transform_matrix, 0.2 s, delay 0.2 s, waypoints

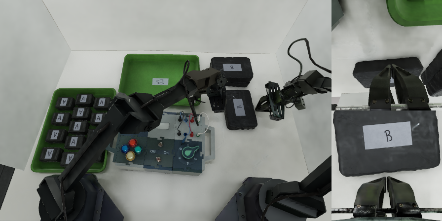R 355 -365 34, 5 31 -95, 100 -8 3, 0. L 372 -213 49, -2 -37 -93, 100 -8 2, 0. Camera -3 0 746, 44 3 -90, 1 -100 -2
right matrix: 0.072 0.996 0.051 0.355 0.948 -0.084 0.306 -0.365 0.309 0.027 -0.951 0.034; gripper: 0.000
left matrix: 0.084 0.996 -0.016 0.372 0.927 -0.084 -0.365 -0.213 -0.366 0.016 -0.931 0.049; gripper: 0.000

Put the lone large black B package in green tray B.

right matrix: 0.073 0.996 0.059 0.354 0.943 -0.088 0.320 -0.363 0.324 0.033 -0.946 0.028
left matrix: 0.085 0.996 -0.027 0.370 0.931 -0.089 -0.354 -0.214 -0.355 0.005 -0.935 0.029
